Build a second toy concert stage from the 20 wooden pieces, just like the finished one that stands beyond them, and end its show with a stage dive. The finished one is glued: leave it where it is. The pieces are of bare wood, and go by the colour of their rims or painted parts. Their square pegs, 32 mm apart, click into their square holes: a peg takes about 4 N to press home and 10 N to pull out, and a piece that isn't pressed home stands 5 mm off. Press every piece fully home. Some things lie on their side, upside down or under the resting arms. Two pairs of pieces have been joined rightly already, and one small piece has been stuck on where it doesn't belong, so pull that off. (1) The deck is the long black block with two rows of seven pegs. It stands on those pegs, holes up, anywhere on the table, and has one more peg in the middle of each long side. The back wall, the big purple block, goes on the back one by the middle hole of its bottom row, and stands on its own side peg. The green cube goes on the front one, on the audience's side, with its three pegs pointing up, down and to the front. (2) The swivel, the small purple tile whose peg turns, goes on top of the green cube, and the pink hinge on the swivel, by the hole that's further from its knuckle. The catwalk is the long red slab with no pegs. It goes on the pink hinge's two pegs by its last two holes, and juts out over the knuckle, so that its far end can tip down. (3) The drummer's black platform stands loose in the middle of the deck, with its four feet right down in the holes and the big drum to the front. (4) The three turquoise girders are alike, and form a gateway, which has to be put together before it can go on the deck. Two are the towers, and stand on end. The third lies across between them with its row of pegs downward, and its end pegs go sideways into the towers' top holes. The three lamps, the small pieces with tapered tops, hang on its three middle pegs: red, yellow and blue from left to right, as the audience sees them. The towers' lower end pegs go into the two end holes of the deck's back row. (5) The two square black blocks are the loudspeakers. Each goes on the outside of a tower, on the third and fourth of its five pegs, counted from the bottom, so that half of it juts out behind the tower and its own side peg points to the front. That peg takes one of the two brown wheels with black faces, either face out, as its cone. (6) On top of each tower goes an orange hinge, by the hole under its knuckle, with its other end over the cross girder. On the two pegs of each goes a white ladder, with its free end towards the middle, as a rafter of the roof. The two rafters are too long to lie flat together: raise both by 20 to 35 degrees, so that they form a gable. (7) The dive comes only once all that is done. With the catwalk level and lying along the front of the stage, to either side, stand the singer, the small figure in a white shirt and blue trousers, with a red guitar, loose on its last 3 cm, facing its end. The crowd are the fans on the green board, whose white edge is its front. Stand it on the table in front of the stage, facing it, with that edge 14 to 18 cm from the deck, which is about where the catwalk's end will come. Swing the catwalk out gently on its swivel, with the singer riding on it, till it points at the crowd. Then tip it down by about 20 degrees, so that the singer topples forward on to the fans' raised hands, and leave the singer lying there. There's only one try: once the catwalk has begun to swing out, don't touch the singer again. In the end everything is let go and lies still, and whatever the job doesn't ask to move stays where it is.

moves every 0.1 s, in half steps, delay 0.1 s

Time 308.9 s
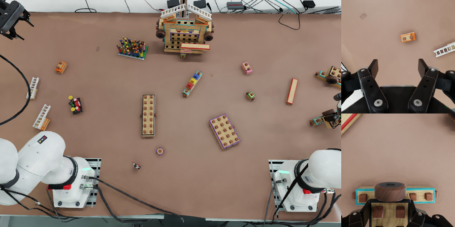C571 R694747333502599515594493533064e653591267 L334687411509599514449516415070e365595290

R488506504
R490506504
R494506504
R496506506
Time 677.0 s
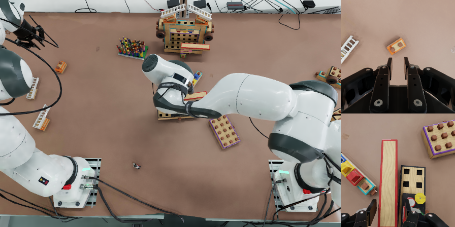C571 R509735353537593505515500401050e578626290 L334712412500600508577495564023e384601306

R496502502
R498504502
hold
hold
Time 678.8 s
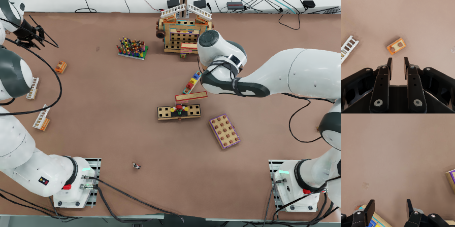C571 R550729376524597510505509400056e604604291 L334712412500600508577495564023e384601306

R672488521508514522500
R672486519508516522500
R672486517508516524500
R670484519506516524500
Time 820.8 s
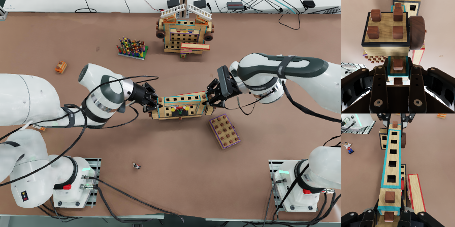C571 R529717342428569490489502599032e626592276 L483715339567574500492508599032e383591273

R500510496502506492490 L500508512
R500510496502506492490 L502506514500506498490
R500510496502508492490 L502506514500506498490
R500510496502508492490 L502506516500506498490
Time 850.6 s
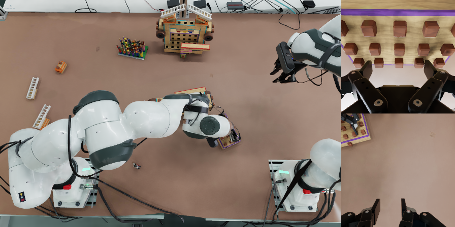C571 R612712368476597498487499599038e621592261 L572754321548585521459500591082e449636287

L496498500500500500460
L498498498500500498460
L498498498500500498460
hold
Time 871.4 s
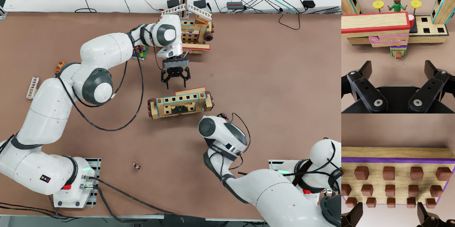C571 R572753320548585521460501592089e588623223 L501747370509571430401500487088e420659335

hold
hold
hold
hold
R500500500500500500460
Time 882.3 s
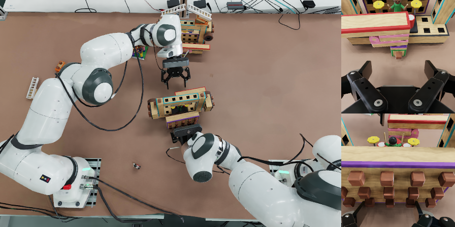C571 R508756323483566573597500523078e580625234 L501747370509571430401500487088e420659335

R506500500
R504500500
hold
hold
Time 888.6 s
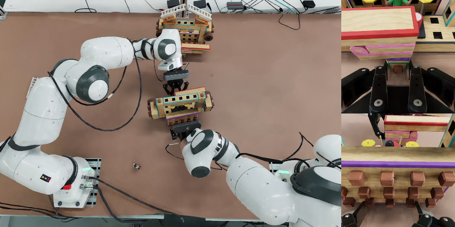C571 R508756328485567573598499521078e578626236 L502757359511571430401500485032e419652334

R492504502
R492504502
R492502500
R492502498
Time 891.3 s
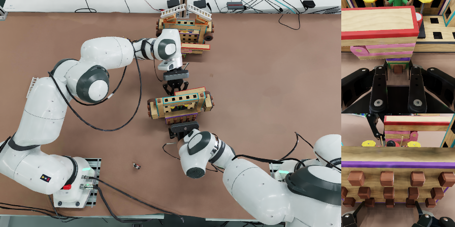C571 R507757329488565575599499516078e577628236 L502757359511570430401500485032e419653334

L500500496
L500500496
L500500496
L500500496
L500500496
L500500496
L500500496
L500500496
L500500496
L500500496
L500500496
L500500496
L500500496
R500498496 L500500498
R498498496 L498500500
R500498496 L500500498
R502496498 L500500496
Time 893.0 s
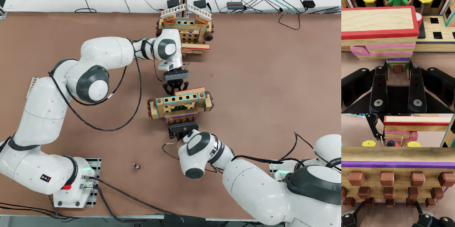C571 R506757329489565576599498516078e577628237 L502757359511570430401500485032e419653334

R504496506 L500500490
R506494512 L502502486
R510492520500502502490 L504502478498502500490
R514488530 L506502470
R516486536 L508502464
R520486544500504500490 L508502458
R520484544496504500490 L508502458
R520482542492504500490 L508502458
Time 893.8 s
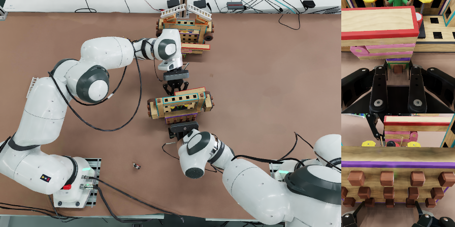C571 R506757329489565575599499516078e577628237 L502757359510571430401500485032e419653334

R518482542494512500490 L508502456
R518484540498518498490 L508502456
R518486534510516500490 L508502458
R520488536520510502490 L508502458
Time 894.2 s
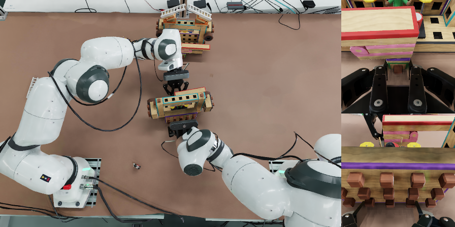C571 R506757330490567574599499514078e576627239 L502757359510571430401500486032e419652334

R524488536520500502490 L508502458
R528488538520490502490 L508502458
R528486536510486502490 L508502458
R530484536500484500490 L508502458
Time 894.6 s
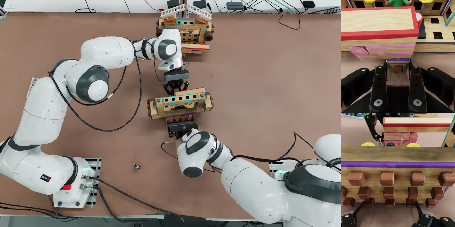C571 R506757330488564576599499516078e576629237 L502757359510571430401500486032e419652334

R526482534490494496490 L508502458
R520480532486504496490 L508502458
R518482532492512496490 L508502458
R516482532500518496490 L508502458
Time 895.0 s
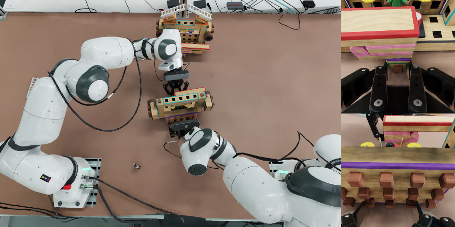C571 R507757330487568572598500518078e576628237 L502758359510571430401499486032e419652334

R518482534508512498490 L508502458
R522484534514506500490 L508502458
R516488524512502500490 L506502470
R510492512510502500490 L502502482
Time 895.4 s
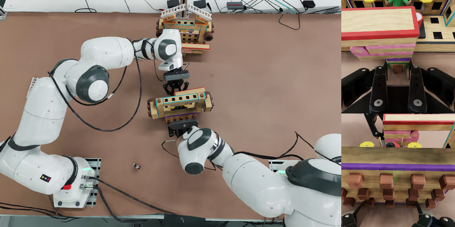C571 R506757330489568573599499516078e576627240 L502758359510571430401499486032e419652334

R508494506510500500490 L502500488
R504496500510500500490 L500500494498498500490
R504496500508500502490 L500500494
R504496500508500502490 L500500494
R504496500508500502490 L500500494
R504496500508500502490 L500500494
R504496500508500502490 L500500494
R504496500508500502490 L500500494
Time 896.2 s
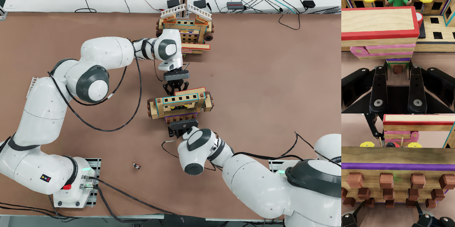C571 R506757330489567573599499516078e576627239 L502758359510571430401499485032e419652334

R504496500508500502490 L500500494
R504496500 L500500494
R504496500 L500500494
R504496500 L500500494
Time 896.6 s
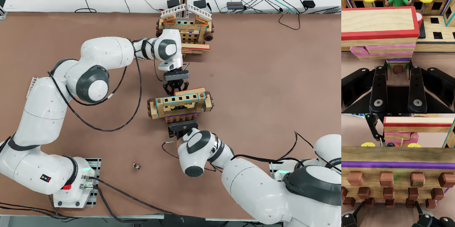C571 R506757330488564576599499516078e576629236 L502758359510571430401499485032e419652334

R504496500 L500500494
R504496498 L500500494
R504496498 L500500494
R500498492 L498500502
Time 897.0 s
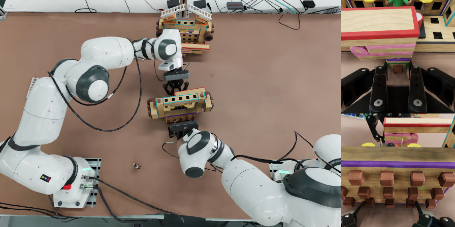C571 R506757330488564576599499516078e576630236 L502758359510571430401499485032e419652334

R494500486 L498500508500500500490
R494502484 L496500510
R492502480 L496500512
R492502480 L496500512
R492502480 L496500512
R492502482 L496500512
R492502482 L496500512
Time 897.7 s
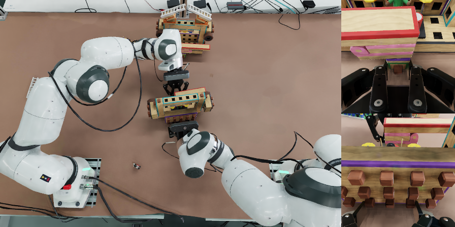C571 R506757330488564576599499516078e576630236 L502757359510571430401499486032e419653334

R494502482 L496500514
R494502482 L498500514
R494502484 L498500516
R494502484 L498500516
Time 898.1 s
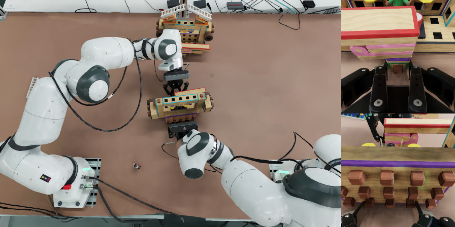C571 R506757330489563577599499515078e576630235 L502757358509570430401499486032e419653334

R496502484 L498500516
R496502484 L498500516
R496502484 L498500516
R496502484 L498500516
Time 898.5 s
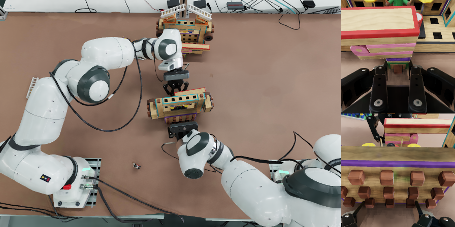C571 R506757330489563577599499515078e576630235 L502757358509570429401499486032e419653334

R496502484 L498500516
R496502484 L498500516
R496502484 L498500516
R498502476 L500500508
R500502466 L500500498
R502500454 L502500486
R504500442498500502490 L504500472
R507498436 L504500462
R509498434 L506502456502498500490
R500500500500500500490 L500500500500500500490
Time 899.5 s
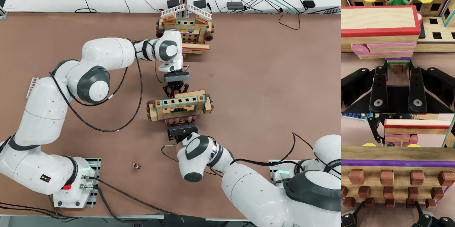C571 R505757326488562578599499516078e577630234 L501757354507568427401497488032e419653334

R500500500 L500500500500500500490
R502500506 L502500516
R502500506 L500500516
R502500506 L502500516
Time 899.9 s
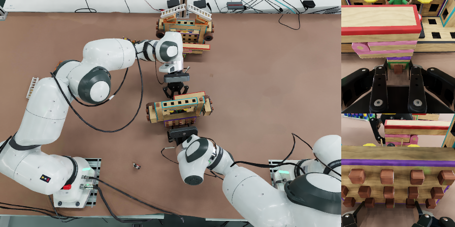C571 R505757325488561578599499516078e577630233 L501757354506567426401496489032e420654334

R502500506 L502500516
R502500506 L502500516
R502502506 L502500516
R504502506 L502500516
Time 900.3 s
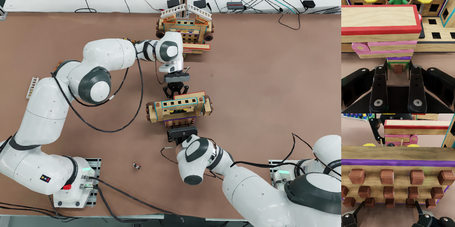C571 R505757325488562578599500515078e577630233 L501757354506567426401496489032e420654334

R504502506 L502500516
R504502506 L502500516
R496500520502498500514 L502500516504498498519
R486498534502498500511 L500500516504498498519
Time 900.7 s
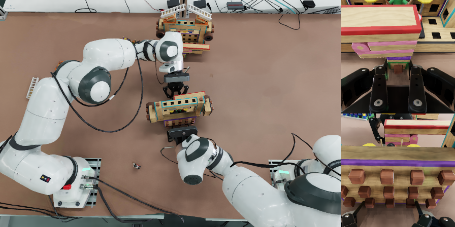C571 R505757325488562577599500515078e577630233 L501757354506567426401496489032e420655334

R486498534502498500511 L502500516504498498519
R488498532502500500508 L504496512504498498512
R490502520 L510488504
R492504516 L512484498
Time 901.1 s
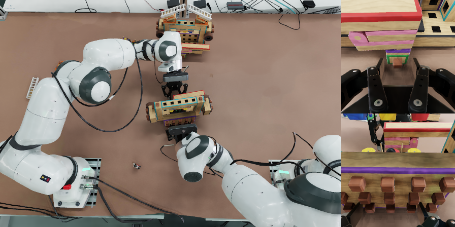C571 R504756327488562577599500516089e577630233 L500759356506568427401496488051e420655334

R492504516 L510486494
R492504516 L506488492
R492504516 L502492494
R492504514 L498494496
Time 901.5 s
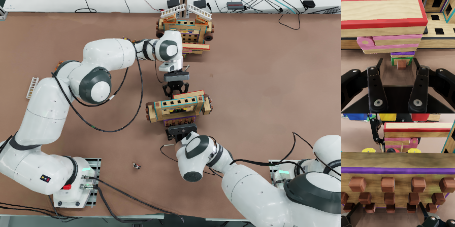C571 R504756328488562577599500516089e577630233 L501758356507568427401497488051e420655334

R494506510 L496494498
R498506506 L496496498
R500508504 L494498496
R500506502 L494498496
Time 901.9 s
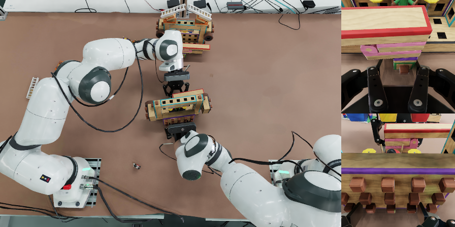C571 R503756329488562578599500516089e576631234 L502758356507569427401497488051e420655334

R500506502 L496500494
R500506500 L496500496
R500506500 L496500496
R500504498
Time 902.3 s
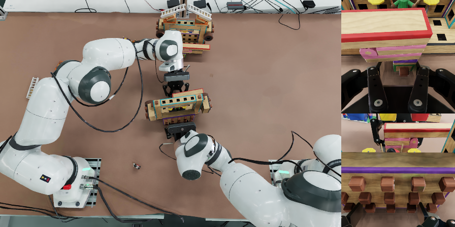C571 R503756330488562578599500516089e576631234 L501757356506568427401497488051e420654334

hold
hold
hold
hold
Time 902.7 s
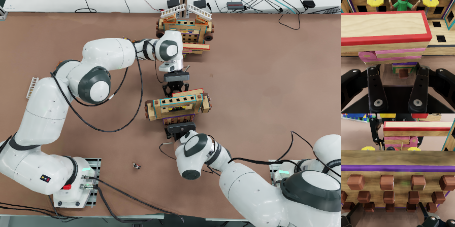C571 R503757330488561578599499515089e576632234 L501757356506568427401497488051e419654334

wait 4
R502492486 L500490508
R504484476 L498482518
R506474464 L494472528
R508464452 L492464536
R510458446 L492462538
R514454448 L496466536
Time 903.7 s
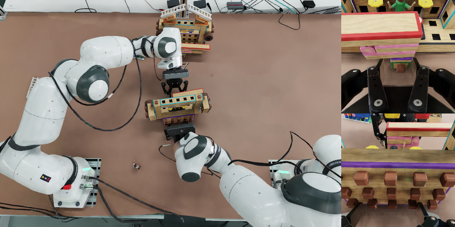C571 R502755327487560579599499517089e577631232 L499753360507569428401497488051e419653334

R520458456 L498474530
R528462466 L500482524
R534472478494504498500 L502490516
R538478484494504498500 L504498512
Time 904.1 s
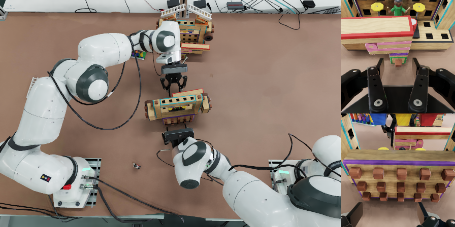C571 R500752323486560579599500517089e579629231 L499750363507569428401498488051e418653334

R538480486494502496500 L504502508
R536482488496502496500 L504504506
R534482486 L504506506
R532482486 L504506506
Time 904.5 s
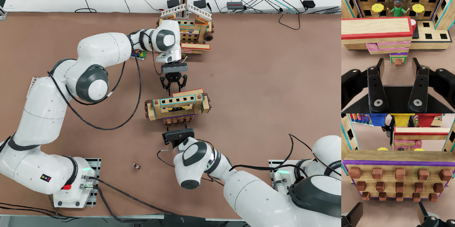C571 R500752322487560579599500517089e579628231 L498749363507569428401497488051e418653334

R530482486 L506504510
R524486490 L510502514
R516492494 L510496516
R508496500 L508492514
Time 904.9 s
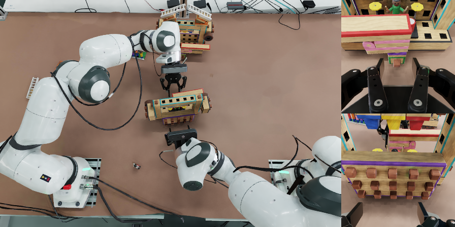C571 R504750321488561578599499516089e582625231 L498751362506567426401497488051e419656335

R500500502 L504492510
R494502504 L500494504
R492504504
R492504504
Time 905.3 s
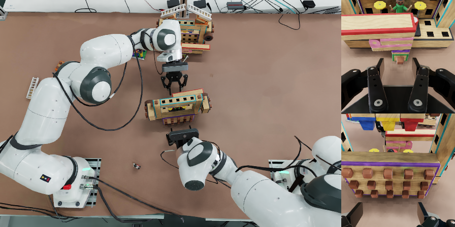C571 R505749320488562578599499516089e583623231 L499750364507568427401497488051e419657335

R492504504
R492504504
R492504504
R492504504
R492504504
R492504504
R494504504
R496506504
R498506504
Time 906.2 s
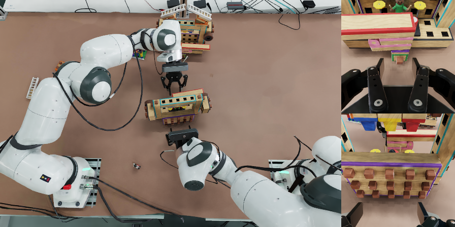C571 R505749320488562578599499516089e583624231 L499750364506568427401497488051e419657335

R498504502
hold
L500496502
hold
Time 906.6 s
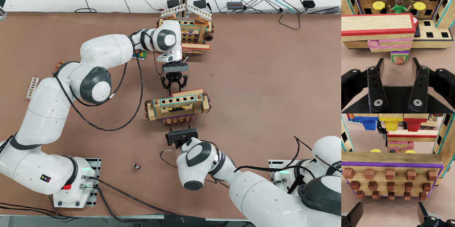C571 R504750321488561578599498516089e582625231 L499750363506568427401497489051e419657335

hold
hold
hold
hold
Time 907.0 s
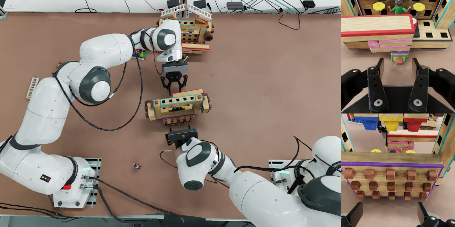C571 R504750321488561578599498516089e582625231 L499750364506568427401497488051e419656335

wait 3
R504474486 L494470500500500502505
R508450474 L488438498500498502505
R522404480 L446422502500488514500
R538360490 L402414501500480526500
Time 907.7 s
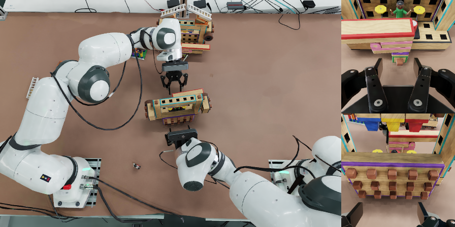C571 R503748320488561579599499516089e584623231 L499746364507569428401496487056e418653334

R560332500492502500500 L356434503500472536500
R578326503486504500500 L328456505502466542500
R594336505476506502500 L318478503502460546500
R592354499472506504500 L320492501504456548500
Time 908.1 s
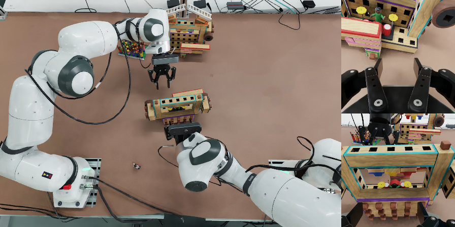C571 R504722323487558581599504513089e597609235 L480737367504570429406479473056e409638333

R586416493470502500500 L378496495504468534500
R594490483464502492500 L384496497504466536500
R588514487464502498500e641482825 L430496495504478524500
R598496501462504508500e673524813 L410496503506472532500
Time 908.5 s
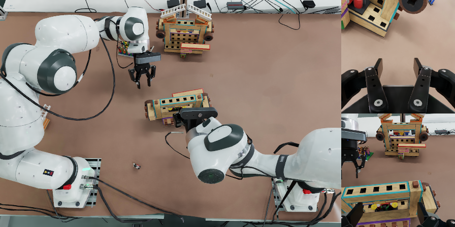C571 R515702327491562578600506506089e620593261 L458737368503572430419461457056e401626329

R612472525462508520500 L384496513508464540500
R630466545460512526500 L354494523510454548500
R648482555462514526500 L338490531512448552500
R656496553466512524500 L334488535512444554500
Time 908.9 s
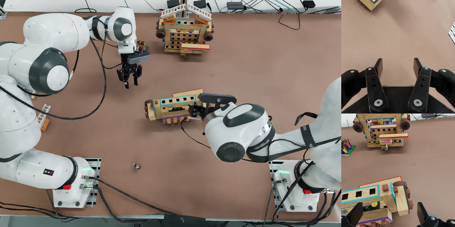C571 R536700336496576565599511493089e647598295 L436737370500574433443445439056e396620326

R656500547468512522500e734606556 L338488539512442554500
R652498545472512520500e720610514 L344488543514442554500
R652494547476512518500 L346490541514440556500
R650494547476514516500 L348492539514440556500
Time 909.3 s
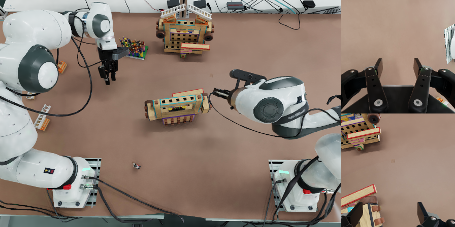C571 R560701347496586551596517478089e677610302 L410736376497578437482438424056e391615323

R650496545476514516500 L348492521516438556500
R648498541474516514500 L348492507516438554500
R646500539474514514500e625596421 L350490477518438552500
R644504539474514512500e601584417 L352486455518438552500
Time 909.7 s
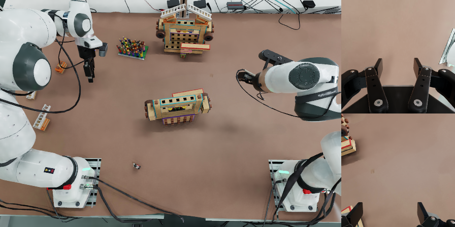C571 R581700358497591542592519466089e697621295 L388737378494580440521443421056e387613321

R640510541476512510500 L357484435518440550500
R636514545478512508500 L359482425518440546500
R602534535482510508500 L365482415520442544500
R570556523484506506500e526536478 L369482409520442542500
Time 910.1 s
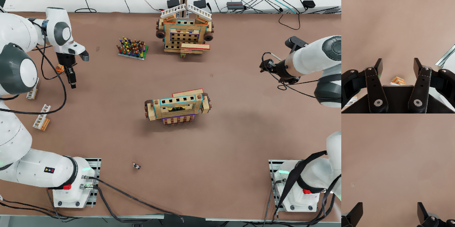C571 R605702367497595532587518454089e708630283 L364737368490582444559459430056e382606313

R536566506490500504500e514522494 L379482397520444540500
R512568502 L389480389520446538500
R500544502502494500500 L399480385520452534500
R496524502506494498500 L407480383520454530500
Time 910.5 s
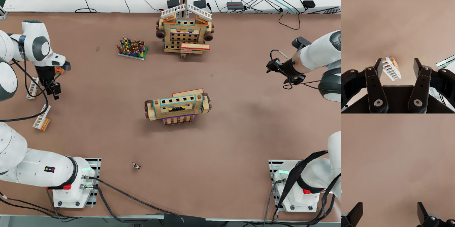C571 R614712369495597523584517448089e711633280 L342736349487584447586483451056e376598300

R490508500508492496500 L421482395518462524500
R488502500508492496500 L431486407516468520500
R490502500508492496500 L449498430514476514500
R490502500508492496500 L458508448512482510500
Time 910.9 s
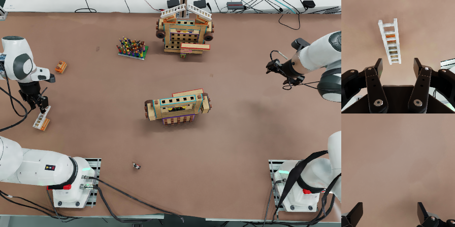C571 R614713369495597523583517448089e711634280 L331736334486585449593495465056e372594289

R490502498508492496500 L474506476508488508500
R492502496504494498500 L482500496506494506500
R494500496 L486492510504496504500
L486488516
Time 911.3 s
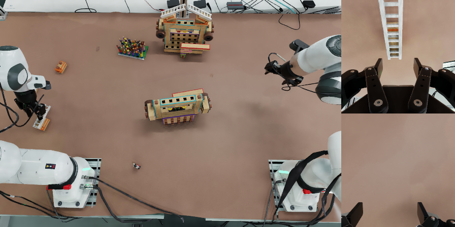C571 R613714369495596526585517451089e711634280 L329738327486586451595498470056e371593284

L486488518
R502496502 L486488518
L486486516
L488488514
